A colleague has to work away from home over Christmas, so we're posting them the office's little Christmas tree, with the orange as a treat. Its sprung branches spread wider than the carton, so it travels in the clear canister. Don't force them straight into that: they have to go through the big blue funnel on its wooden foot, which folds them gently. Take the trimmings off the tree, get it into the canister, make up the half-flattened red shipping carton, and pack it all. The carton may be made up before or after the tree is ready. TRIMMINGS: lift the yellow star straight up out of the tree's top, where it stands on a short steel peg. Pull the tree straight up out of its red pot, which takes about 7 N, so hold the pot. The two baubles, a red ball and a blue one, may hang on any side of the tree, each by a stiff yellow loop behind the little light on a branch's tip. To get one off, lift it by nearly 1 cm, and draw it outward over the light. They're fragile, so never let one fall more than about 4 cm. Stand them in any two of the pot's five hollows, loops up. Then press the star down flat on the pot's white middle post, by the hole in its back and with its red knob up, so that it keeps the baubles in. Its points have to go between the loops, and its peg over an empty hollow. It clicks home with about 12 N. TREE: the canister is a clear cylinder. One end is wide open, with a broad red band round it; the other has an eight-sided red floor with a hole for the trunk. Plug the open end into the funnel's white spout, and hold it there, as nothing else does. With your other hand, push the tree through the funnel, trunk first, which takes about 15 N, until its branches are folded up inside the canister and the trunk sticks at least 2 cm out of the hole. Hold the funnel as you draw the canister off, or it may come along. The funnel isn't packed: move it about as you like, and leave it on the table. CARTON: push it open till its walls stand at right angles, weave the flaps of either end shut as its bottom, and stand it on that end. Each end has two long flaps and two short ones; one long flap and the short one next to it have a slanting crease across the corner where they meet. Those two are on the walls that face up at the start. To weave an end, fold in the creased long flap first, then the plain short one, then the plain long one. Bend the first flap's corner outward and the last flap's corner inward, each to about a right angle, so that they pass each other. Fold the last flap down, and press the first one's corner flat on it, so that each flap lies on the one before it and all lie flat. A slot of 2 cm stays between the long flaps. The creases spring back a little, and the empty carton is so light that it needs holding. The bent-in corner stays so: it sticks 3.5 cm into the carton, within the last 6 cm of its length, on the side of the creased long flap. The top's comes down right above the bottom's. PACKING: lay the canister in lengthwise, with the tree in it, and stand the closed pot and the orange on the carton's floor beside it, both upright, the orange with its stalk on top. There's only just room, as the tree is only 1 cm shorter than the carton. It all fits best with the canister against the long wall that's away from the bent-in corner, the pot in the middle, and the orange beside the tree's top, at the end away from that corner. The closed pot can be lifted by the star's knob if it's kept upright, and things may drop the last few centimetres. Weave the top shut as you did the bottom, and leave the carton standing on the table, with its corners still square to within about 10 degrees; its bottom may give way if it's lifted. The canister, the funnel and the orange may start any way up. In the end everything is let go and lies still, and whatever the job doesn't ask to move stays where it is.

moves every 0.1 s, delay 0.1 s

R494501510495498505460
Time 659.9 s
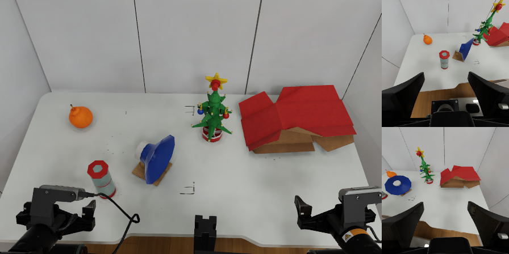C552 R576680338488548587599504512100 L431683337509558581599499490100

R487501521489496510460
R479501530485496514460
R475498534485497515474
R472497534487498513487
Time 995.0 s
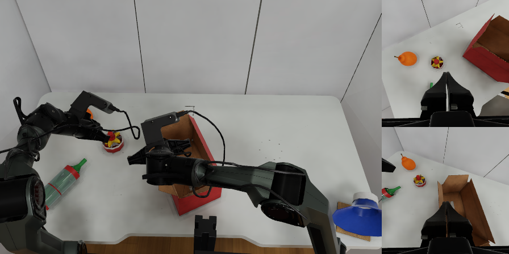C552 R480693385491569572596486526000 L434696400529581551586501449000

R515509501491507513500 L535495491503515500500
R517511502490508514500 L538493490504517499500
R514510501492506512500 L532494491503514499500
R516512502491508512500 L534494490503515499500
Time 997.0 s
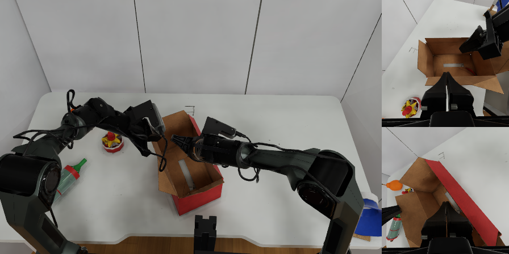C552 R503708390481581555590537476000 L478699394560576524534503406000

R502501497 L506508498498502500500
R502501498 L505507498498502500500
R502501498 L504504498
R502501498 L504501498
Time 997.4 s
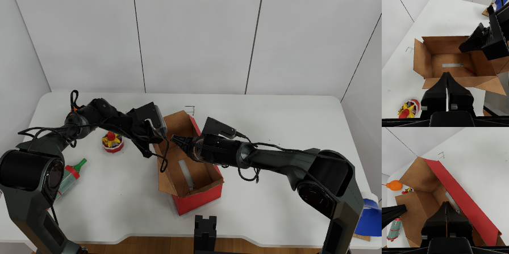C552 R503708390481582554589538476000 L479701394560577522533501405000

R502501498 L503499498
R502501498 L503499498
R502501498 L503500498
R502501498 L503500498
R502501498 L502500497
R501501498 L502500497
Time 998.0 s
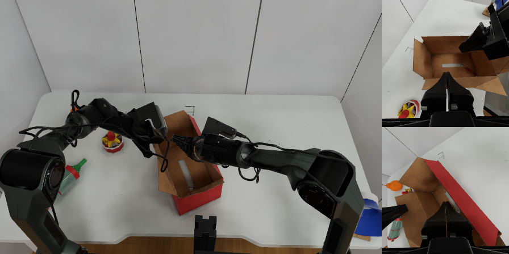C552 R503708390481582554589538475000 L479701394560577521532501405000

L502500498
L502500498
L502500498
L502500498
L502500497
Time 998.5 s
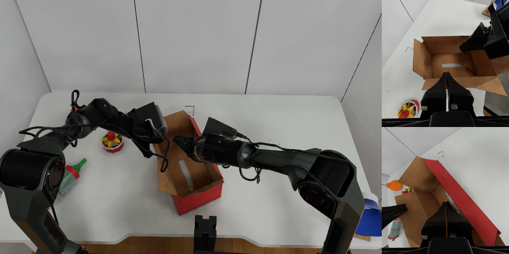C552 R504709389480582554589538475000 L479701394560577521532501405000

L502500498
L502500498
L501500498
L501500498
R505497501 L495502495
R509494502 L490503493
R513491505 L487505491
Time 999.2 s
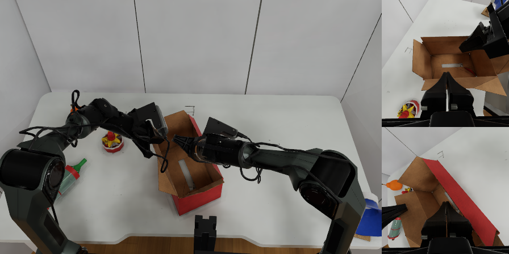C552 R504708389480582554589538475000 L480701394561577521531501405000

R514490507 L486505491
R516493508 L488504492
R518496508 L489505492
R519498508 L489507492
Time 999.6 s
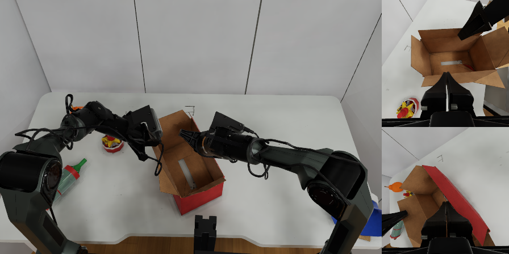C552 R509705392479582554589539476000 L476702392561576521531501405000

R520500509 L489508492
R520501508 L489508492
R521502508 L489509493
R521504506 L489510493
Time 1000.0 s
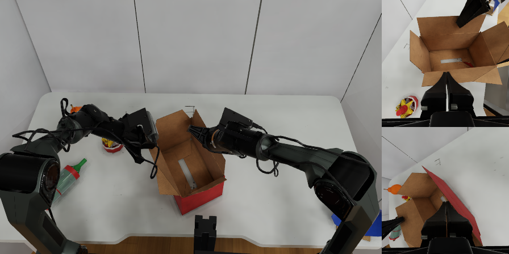C552 R515704394479582554589539476000 L474704391561576521531501405000

R521505505 L489510493
R519509505 L489511493
R518512506 L489511493
R517515505 L490513493
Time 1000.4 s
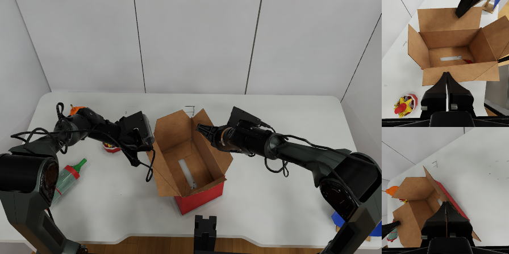C552 R520706396478581554589539476000 L471706390562576521531501405000

R516517505 L490514494
R513520504 L491517495
R512522503 L491519495
R509518502 L493516496
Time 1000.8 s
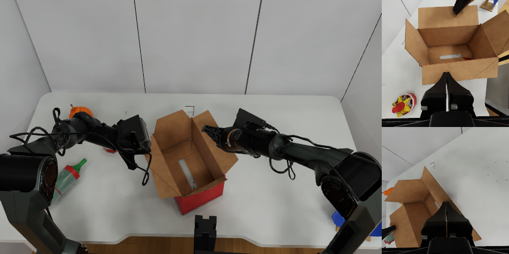C552 R524709398477581555588541476000 L469708389562575521530501405000

R507515500498501498500 L494512497
R504501499498501497500 L496498498
R503489498498501497500 L498487498
R511475497498499496500 L491472496498499502540
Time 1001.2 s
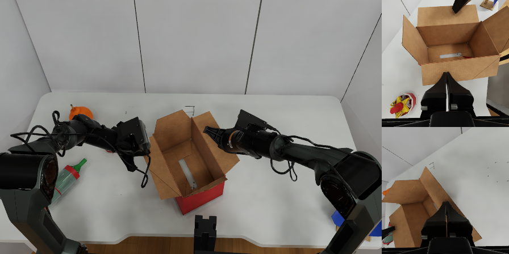C552 R525710398477581555588541477000 L469709389562575521530501405000

R516461497499497496500 L483459494498499502540
R517466497500493494500 L471473491496496504540
R517479497500491492500 L461493490494492506540
R517490496500489491500 L456508490493489508540
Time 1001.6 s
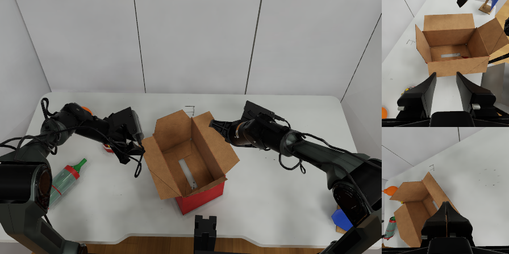C552 R530701397479582553591536480000 L463700388560577521533500406052

R512495497500492493500 L467509492495492507525
R510496497500492494500 L467512490494491507508
R511497496500491493500 L464514489494490507500
R514498494500489492500 L458516488493489508500
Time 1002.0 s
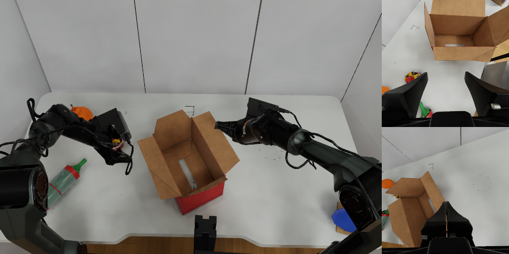C552 R534698396480583551595529490000 L452702387552582523542498409084

R511500495499492493500 L468513490495492506500
R510501494499491493500 L468513490495492506500
R511500493499490493500 L464514489494490507500
R513499492499489493500 L458516488493488508500
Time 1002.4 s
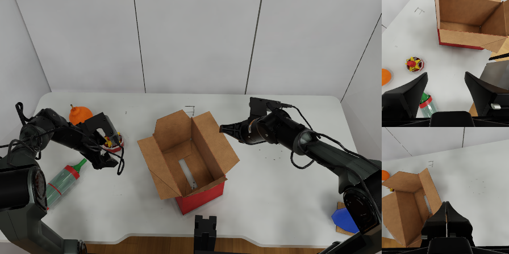C552 R538698395481585550598521501000 L441706385545587523551496414084

R510500493499492495500 L467512490495491507500
R509500493499491494500 L467512490495491507500
R509500493499490494500 L463514490495490508500
R511500492499488493500 L458516489494488509500
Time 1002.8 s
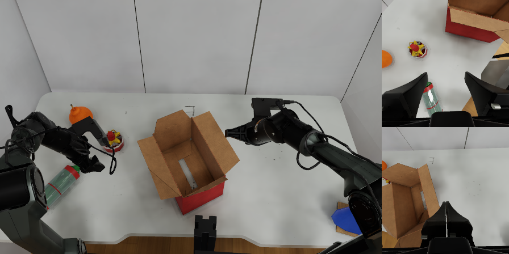C552 R540697393481585548598516511000 L431709383537590522559495419084

R508500493499491495500 L467514490495491507500
R508500492499491495500 L466515490495490507500
R508500492499490495500 L462516488495489507500
R509500491499488494500 L458518487494488508500
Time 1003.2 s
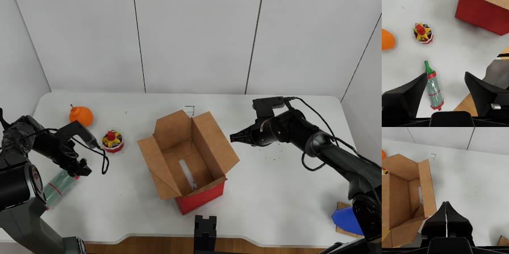C552 R544696391480587546597509524000 L419712380528594521568496427084

R507500493499491495500 L467514489495491507500
R506500492499491496500 L470513490495492506500
R506500492499491496500 L471512490496492506500
R506500492499491496500 L472511491496493506500
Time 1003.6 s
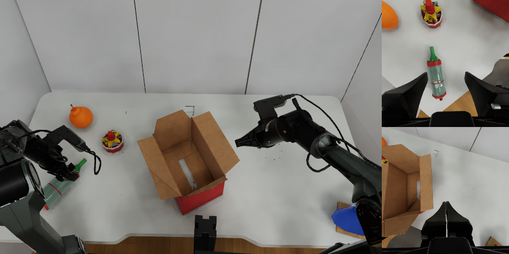C552 R546696390480587544594505534000 L410716378521596519574497433084

R505500493499492496500 L474509493497493505500
R504501494499494497500 L480508494498495504500
R502501495499496498500 L483506496498495504500
R501502497 L484504497499496504500
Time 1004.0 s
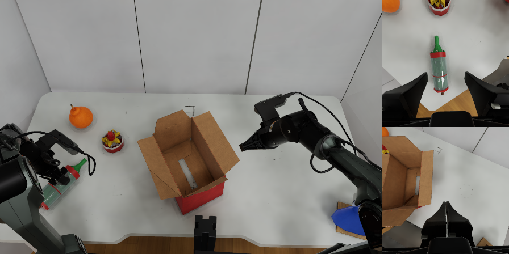C552 R548695388479588543590500543000 L402719375516597516579497439084

R501501498 L485504497499496504500
R500501498 L485504498499497504500
R500502498 L486504499499497504500
R500501498 L486503498499497504500
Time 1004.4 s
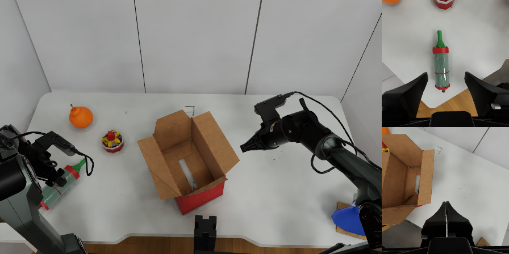C552 R548695388479588543590500544000 L399720374513598515581498441084

R500501498 L487503498500497503500
R500501498 L490502499500497503500
R500501498 L492501500
R500501498 L494501500
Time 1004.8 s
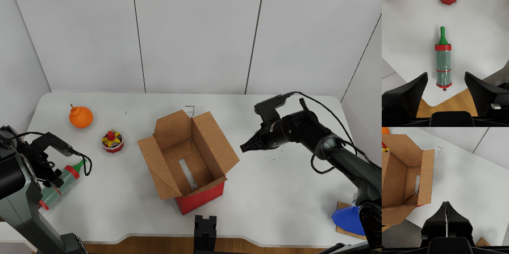C552 R548695388479588543590500544000 L397720374512598514582499443084

L494501500
L495501500
L495501500
L494501500
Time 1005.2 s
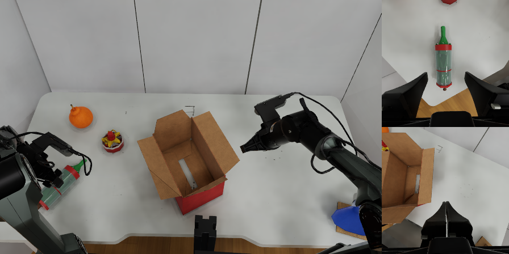C552 R548695387479589542590500544000 L397720374511598514582499443084

L494501500
L495501500
L495501500
L495501500
L495501500
L495501500
L496501500
L497500500
L499500499
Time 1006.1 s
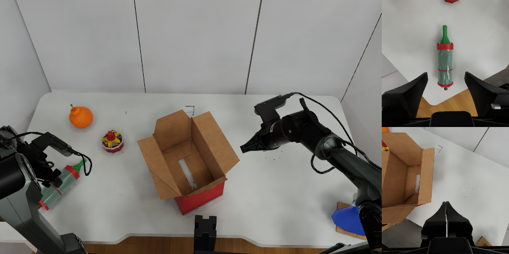C552 R548695387479589542590500544000 L396720374510598515583500444084

hold
hold
L500512501
L501524503
L502531503
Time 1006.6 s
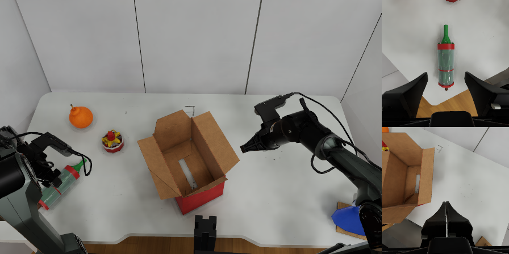C552 R548695387479589542590500544000 L395722375509598515583501444084

L503531502
L505520501
L505517501
L506516501
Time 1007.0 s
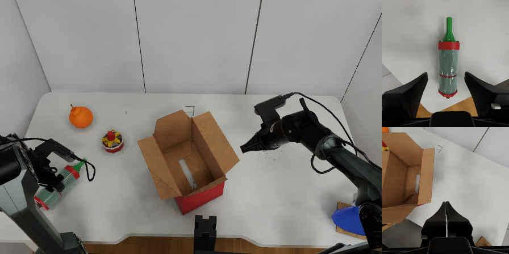C552 R548695387479589542590500544000 L394730375508599515584501445084

L506513500
L506512500
L506511500
L507511500
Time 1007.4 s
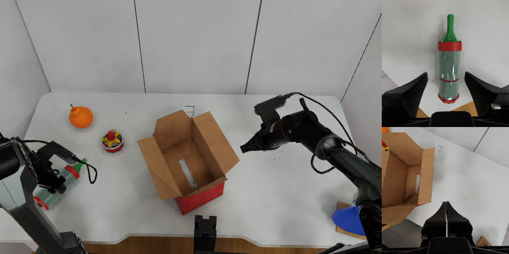C552 R548695387479589542590500544000 L394734376508599515584502445084

L507511499
L507511499
L507511499
L506509499
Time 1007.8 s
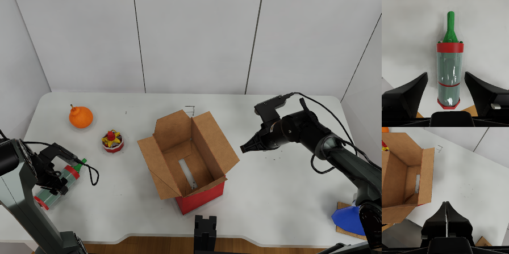C552 R548695387479589542590500544000 L395737377508599515584502445084

L506506499499501498460
L506503498499501498460
L506502498500501499460
L504501499500501499460
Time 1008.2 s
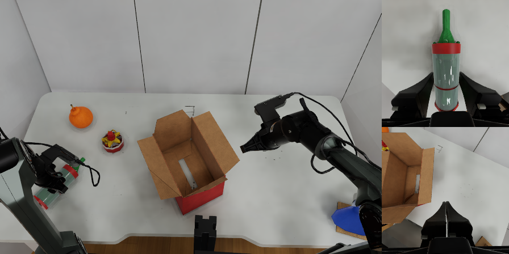C552 R548695387479589542590500544000 L395739377509599515584501445055

L504501499500501499460
L504501499500501499460
L504501499
L505501499
L504501499
L504501499
L504501499
L504501499
L504501499
L504501499
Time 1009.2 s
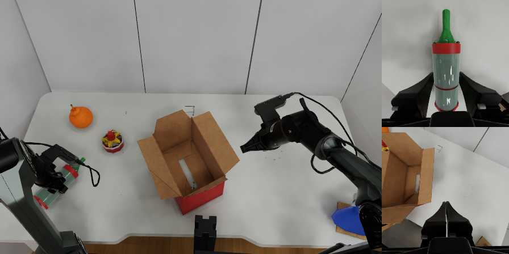C552 R548695387479589542590500544000 L395739377509599515583501445056

L503501499
L503501499
L503501499
L502501499
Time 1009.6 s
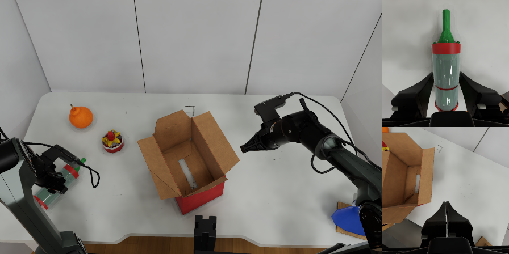C552 R548695387479589542590500544000 L396739376509599515582501443056

L502501499
L502501499
L502501499
L502501499
L502501499
L502501500
L502501499
L502501499
L502486500
L502471500
L507459503501498500490
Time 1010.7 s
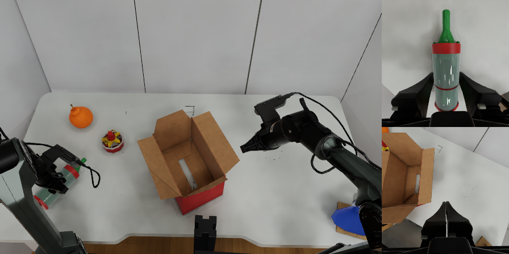C552 R548695387479589542590500544000 L397738376510598515583500444056

L509450507502497501490
L522448514504493502490
L534448518505489502490
L544450519506485501490
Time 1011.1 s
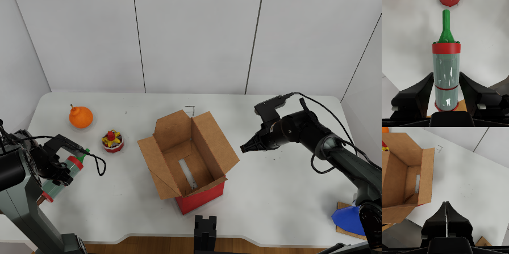C552 R548695387479589542590500544000 L404726378511598516586499449056

L548452519506483500490
L542457517506484499490
L535462515506486498490
L531465514506487498490
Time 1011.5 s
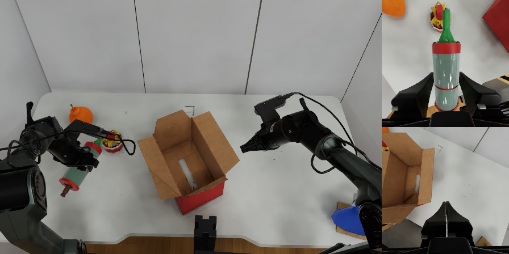C552 R548695387479589542590500544000 L422714381510597520593497463056

L519472513506491500490
L520472513506491500490
L523470513505490499490
L529467514506488497490
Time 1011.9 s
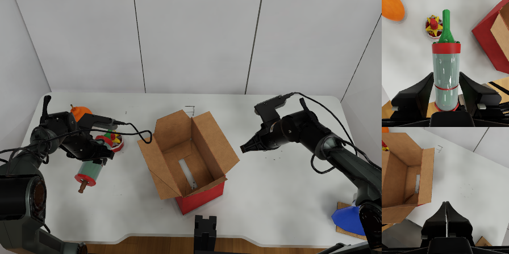C552 R548695387479589542590500544000 L432709383511597522596495474056

L520471513506490498490
L522472513506490498490
L526472514505489498490
L532470515505488496490
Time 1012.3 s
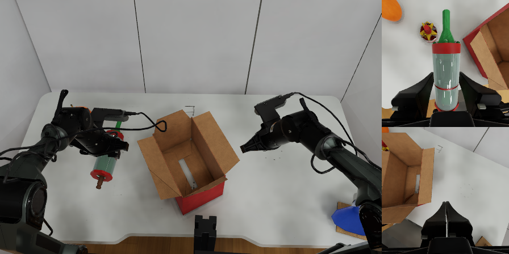C552 R548695387479589542590500544000 L443705384513596524598491485056

L523474514505490497490
L524477513504490497490
L528478513503490497490
L534476513503488496490
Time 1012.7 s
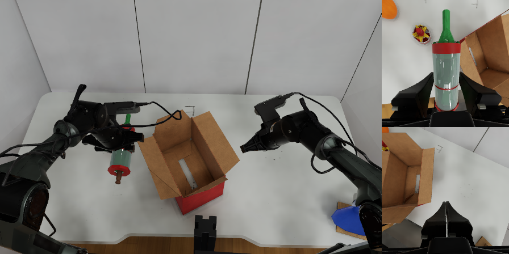C552 R548695387479589542590500544000 L453700386514596525599486496056

L524478513504491497490
L525480513504491497490
L529481512504490497490
L536480512503488496490
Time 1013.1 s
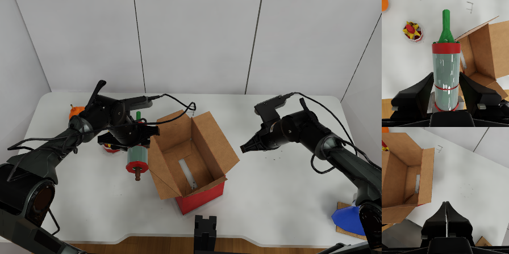C552 R548695387479589542590500544000 L464698386516596524598482507056

L526481512504491497490
L527482512504491497490
L531484511503490497490
L538484511503489496490
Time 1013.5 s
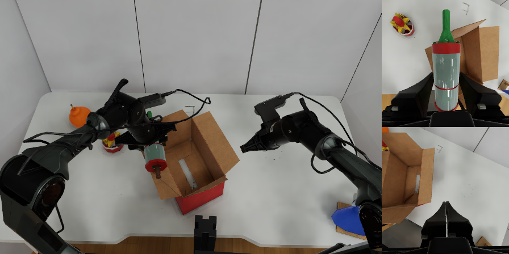C552 R548695387479589542590500544000 L476697387517596524596479517056

L527484511504491497490
L525486510504492497490
L523487510504492498490
L525487510504492498490
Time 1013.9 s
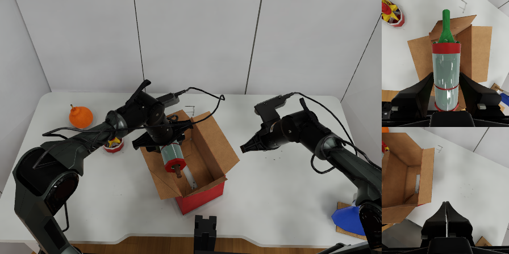C552 R548695387479589542590500544000 L487698386517596523594477527056

L522486510504493498490
L515486510504495498490
L511486509504496498490
L509485510505497498490
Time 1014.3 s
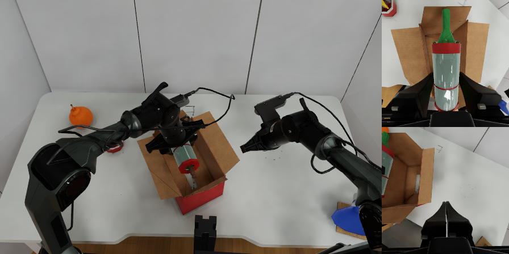C552 R548695387479589542590500544000 L494699386517596522591477533056

L509485511505497499490
L508485511505497499490
L507484511505497499490
L507484511506497498490
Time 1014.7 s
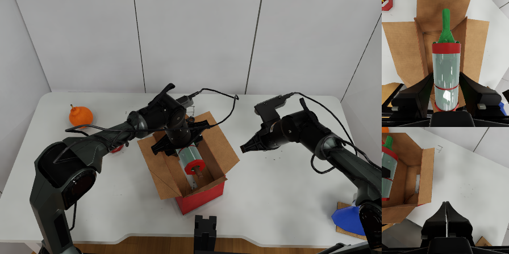C552 R548695387479589542590500544000 L498700385516596522590477536056

L507484511506497498490
L505484511506498499490
L503483513506499499490
L500482513506500499490
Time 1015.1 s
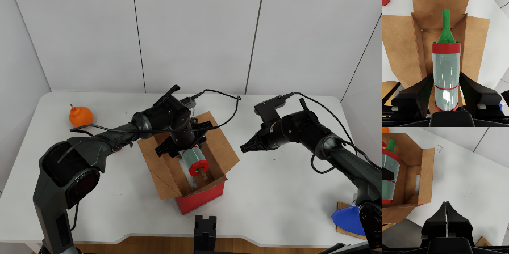C552 R548695387479589542590500544000 L500701385516596521589477538056

L499482513506500499490
L499482512506500499490
L499482512506499499490
L498482512506499499490
L498482512506500499490
L499483512506500499490
L499483512506500499490
L499482512506499499490
L498483512506499499490
L498483512506500499490
L499483512507500499490
L499483512507500499490
L499483512506500499490
L499482512506500499490
L499482512506500499490
L500500500500500500490
hold
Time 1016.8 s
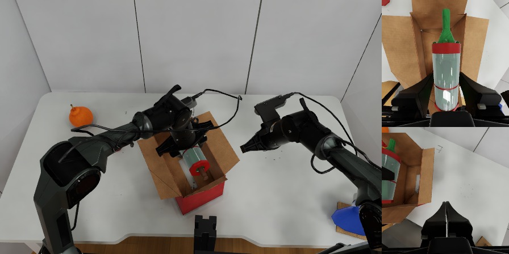C552 R548695387479589542590500544000 L500701385516596521589477538056

L499497502
L500492506503500499490
L500487508504500499490
L500487509505500499490
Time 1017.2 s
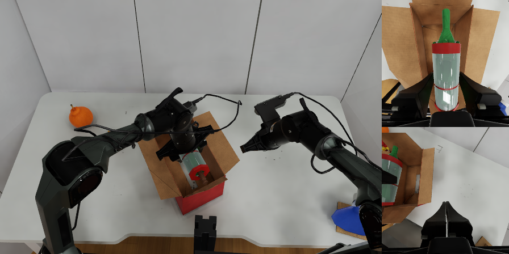C552 R548695387479589542590500544000 L500704383514597518590479539056

L500487509505500498490
L500484512506500499490
L500481515507500499490
L500478518509500500490
L500476521510500500490
L499475522510499500490
L498474522510499500490
L498477518508499500490
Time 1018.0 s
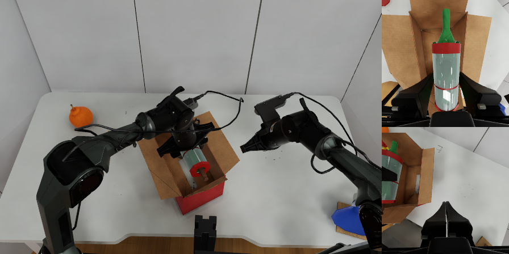C552 R548695387479589542590500544000 L500702385514597521590479538056

L498480515507499500490
L498482513506499500490
L498483512506499500490
L498483512506500499490
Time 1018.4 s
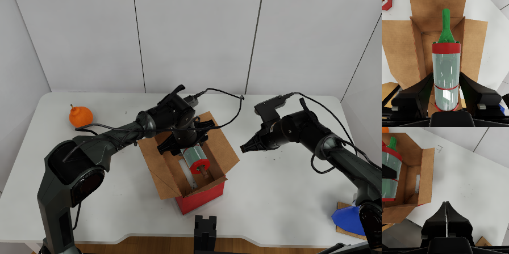C552 R548695387479589542590500544000 L500701386513596523590479538056

L498482512507500499490
L498482513507500499490
L499482513507500499490
L499482512507500499490
L499482512506500499490
L499482512506500499490
L499482512506500499490
L499482512506499499490
L498482512506499499490
L498482512506500499490
L499482512506500499490
L499482512506500499490
L499482512506499499490
L498482512506500499490
L500500500500500500490
hold
L500497502
L500491506503500499490
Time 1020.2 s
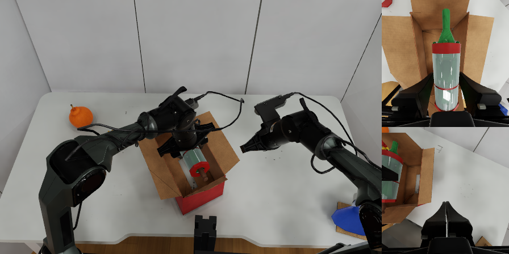C552 R548695387479589542590500544000 L500703385512597520590481539056

L500487508504500499490
L499487509505500499490
L499486509505500498490
L499486511505500499490
L499486514506500500490
L499485516507499500490
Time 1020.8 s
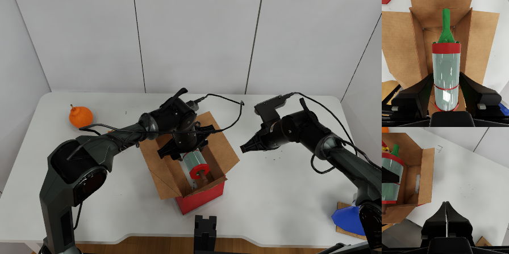C552 R548695387479589542590500544000 L500704384511598519590482539056

L499485518507499501490
L499484520508500501490
L498483520508500501490
L498483517508500501490
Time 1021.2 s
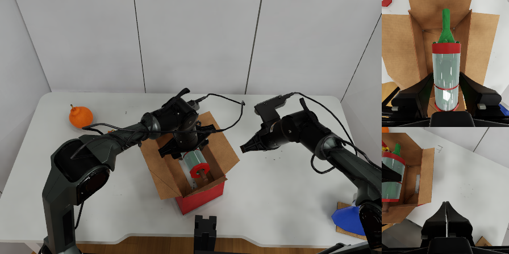C552 R548695387479589542590500544000 L500705386510598520591483539056

L498482515507499500490
L498482513506499500490
L499482513506499499490
L498483512506500499490
